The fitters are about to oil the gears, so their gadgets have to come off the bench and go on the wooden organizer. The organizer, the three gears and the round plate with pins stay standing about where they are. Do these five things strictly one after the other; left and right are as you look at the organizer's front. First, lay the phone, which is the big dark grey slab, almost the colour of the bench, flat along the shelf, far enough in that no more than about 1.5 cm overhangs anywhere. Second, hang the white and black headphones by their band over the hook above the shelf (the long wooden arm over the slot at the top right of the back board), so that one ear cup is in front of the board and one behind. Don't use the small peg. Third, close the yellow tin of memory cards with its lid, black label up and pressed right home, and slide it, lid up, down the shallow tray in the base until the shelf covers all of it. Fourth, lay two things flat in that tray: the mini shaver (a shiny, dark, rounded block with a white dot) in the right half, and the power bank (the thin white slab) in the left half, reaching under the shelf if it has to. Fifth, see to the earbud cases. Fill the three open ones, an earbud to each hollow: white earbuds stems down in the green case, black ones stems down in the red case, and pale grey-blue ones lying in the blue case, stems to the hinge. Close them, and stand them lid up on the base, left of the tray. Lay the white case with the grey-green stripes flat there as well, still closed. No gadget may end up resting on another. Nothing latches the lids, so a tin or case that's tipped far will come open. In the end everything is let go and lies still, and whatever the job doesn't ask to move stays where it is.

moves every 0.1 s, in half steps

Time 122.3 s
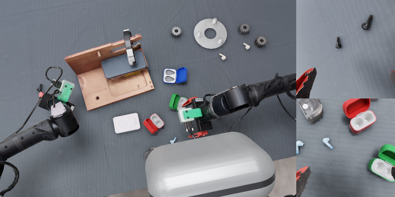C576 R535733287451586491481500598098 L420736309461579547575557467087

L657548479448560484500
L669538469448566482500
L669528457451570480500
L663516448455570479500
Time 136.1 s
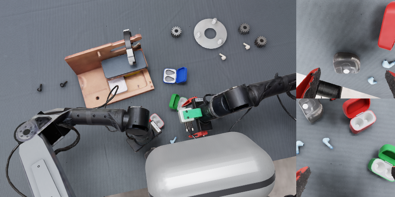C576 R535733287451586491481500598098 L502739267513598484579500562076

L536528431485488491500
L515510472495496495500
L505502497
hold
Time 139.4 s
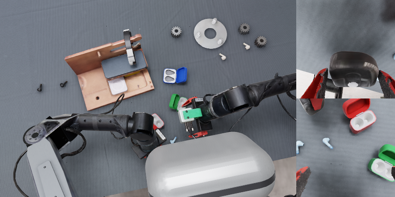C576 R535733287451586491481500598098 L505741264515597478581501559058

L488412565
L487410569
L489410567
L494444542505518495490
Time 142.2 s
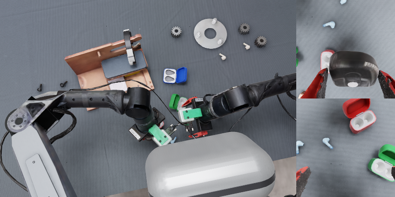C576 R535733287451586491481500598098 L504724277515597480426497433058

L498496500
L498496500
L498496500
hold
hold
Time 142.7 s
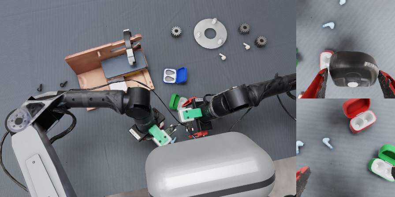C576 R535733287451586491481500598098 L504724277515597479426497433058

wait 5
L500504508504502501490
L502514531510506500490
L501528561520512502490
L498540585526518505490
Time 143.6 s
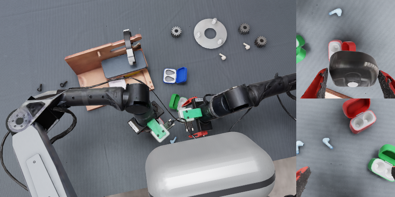C576 R535733287451586491481500598098 L503727286513598489422503438058

L497548599529522508490
L491550610532524512490
L483550611533526517490
L476546603531524520490
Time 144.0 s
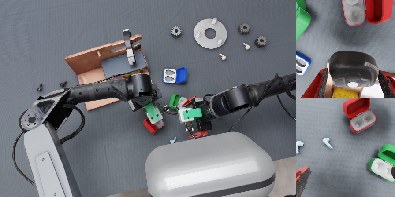C576 R535733287451586491481500598098 L500735306506600508412509453058

L473542590526522523490
L473534576520520522490
L479526555515514519490
L488516530508508512490
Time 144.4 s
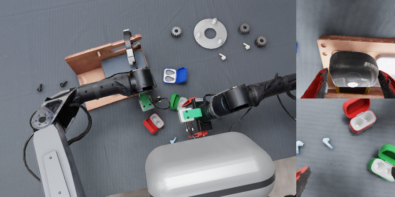C576 R535733287451586491481500598098 L493742323492597524405500468058

L500508510503504505490
L504504503
L504502499
L504502499
L504502499
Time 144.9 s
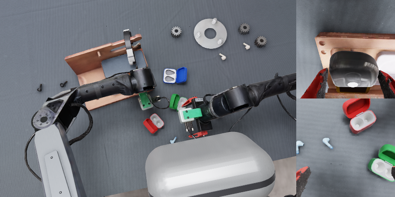C576 R535733287451586491481500598098 L493742324491597525405500469058

hold
hold
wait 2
L499506506
L498510512
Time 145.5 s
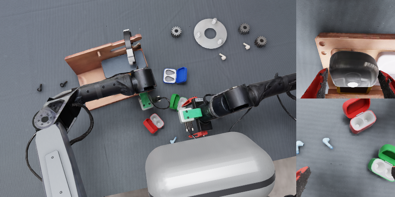C576 R535733287451586491481500598098 L493743324491596525405499469058

L497514514
L499512514
L499512514
L497512516
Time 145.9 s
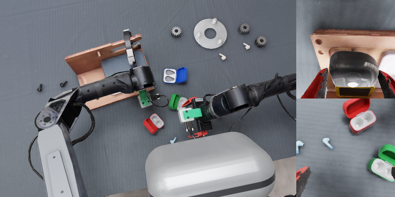C576 R535733287451586491481500598098 L492745327491596525405499469058

L495512515
L495512515
L498514512
L500516510
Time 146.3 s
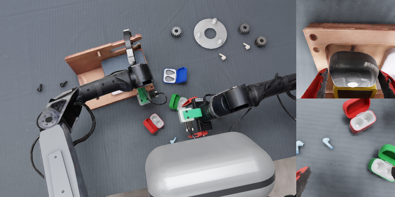C576 R535733287451586491481500598098 L491747329491596525405499469058

L501514506
L501510504
L501504504
L501500504
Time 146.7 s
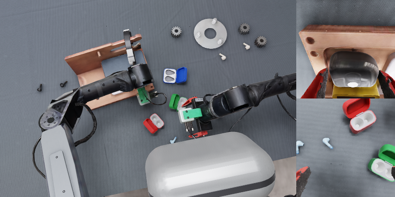C576 R535733287451586491481500598098 L491750330491597524405499469058

hold
hold
L502500502500500498514
L502500502500500500511
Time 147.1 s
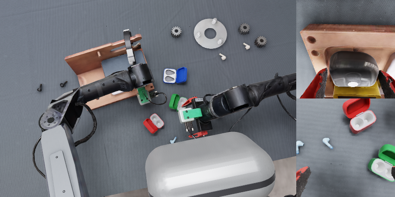C576 R535733287451586491481500598098 L491750330491597525405499469063

L500500500500500500509
hold
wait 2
L499486494
L498474487
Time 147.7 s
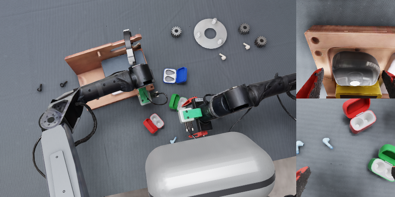C576 R535733287451586491481500598098 L493748330492596525405500470068

L499460482
L499454475
L499470484
L497490495
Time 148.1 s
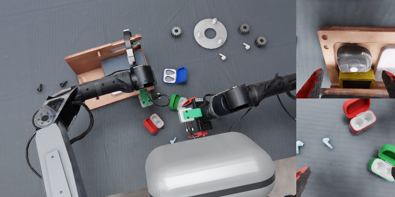C576 R535733287451586491481500598098 L493741327492596526405500470068

L494500499
L494502497
L496502497
L496502497
L496502497
L496502499
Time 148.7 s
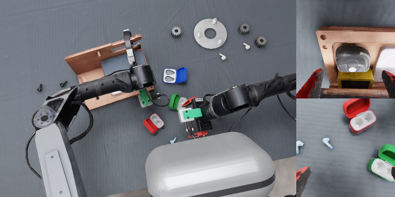C576 R535733287451586491481500598098 L493741326492596525405500470068

hold
hold
hold
R503504517498506500500
R513516560498524500500
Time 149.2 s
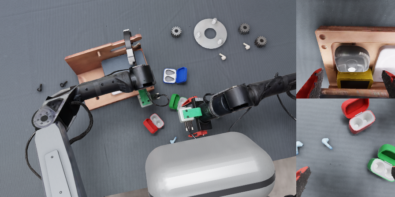C576 R534734289450586491484501599098 L493741326491596525405500469068

R534532619496548497500
R569544670497570495500
R606550702499582494500
R641546708501586496500
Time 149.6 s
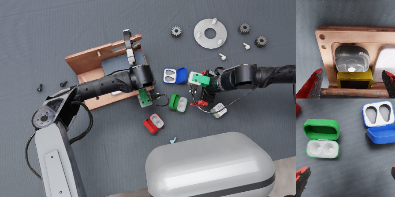C576 R547742322452587512531504595098 L493741326491596525405499469068

R668538697503584496500
R676530668505576497500
R655518625507560497500
R606510573505536497500
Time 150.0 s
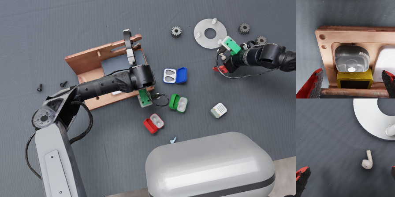C576 R576747352465587535571501570098 L493741326491596525405499469068

R549504530502514498500
R515502507
hold
hold
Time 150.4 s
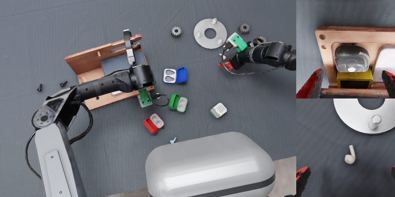C576 R580747354466587537574500568098 L493741326491596525405499469068

hold
hold
R496510501500500500460
R493518505500502500460
R493522505500502500460
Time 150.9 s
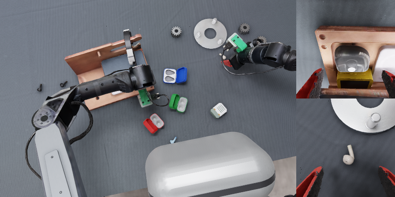C576 R581749355467587537574500567059 L493741326491596525405499469068

R489522504500500502470
R491522504500498500482
R493520503500498500494
R491518502
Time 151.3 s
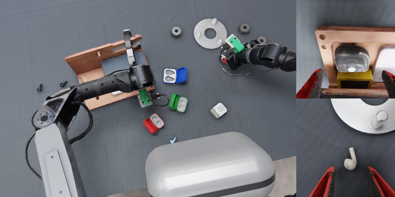C576 R579753356466587537574501567035 L493741326491596525405499469068

R493518505
R493518505
R493518503
R494512501
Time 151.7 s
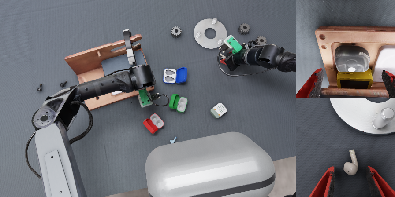C576 R579755356466587537574501567035 L493741326491596525405499469068

R496506501
hold
hold
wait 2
R498500500500500498465
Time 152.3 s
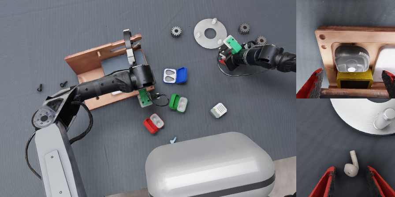C576 R578756357466586537574500567028 L493741326491596525405499469068

R500500500500500498465
R500500500500500500480
R502500500500500500484
R500500498500500500484
R502500500500500500484
R502480498
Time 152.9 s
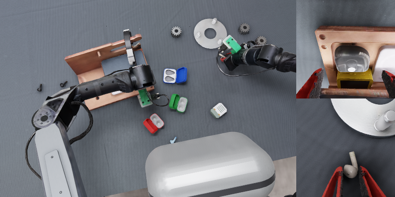C576 R578756356466586537574500568017 L493741326491596525405499469068

R500460498
R488434488
R479414482
R467404471
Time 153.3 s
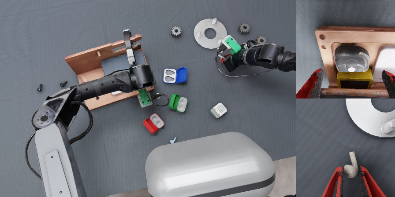C576 R575748352466587535574502567017 L493741326491596525405499469068

R464402467
R460400466
R458400463
R454400463
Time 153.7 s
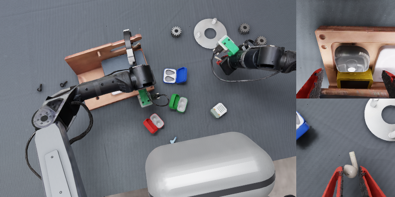C576 R566729342467587535574501567017 L493741326491596525405499469068

R453400460
R469434480
R484466497
R497490504
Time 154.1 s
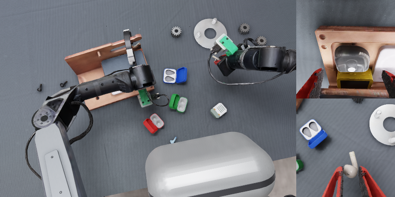C576 R561719339466586537574500568017 L493741326491596525405499469068

R500496500
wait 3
R497504495496504501490
R493516484482512507490
R481534470467520514490
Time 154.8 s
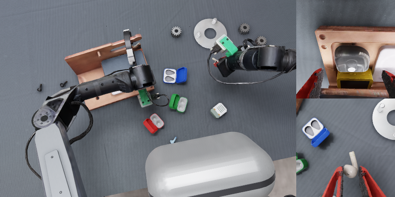C576 R561720336466588532578508562017 L493741326491596525405499469068

R473548458453530520490
R466560443441540523490
R460564433430550523490
R454562430423556522490
